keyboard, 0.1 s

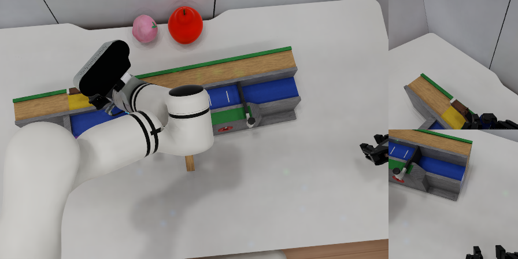R 346 760 168, -18 94 30, 85 0 52, 28. L -195 760 291, -58 71 40, 57 0 82, 17. Camera 932, 0 97 25, 100 0 0

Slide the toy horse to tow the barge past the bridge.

R> x1 L> a9 s2 x17
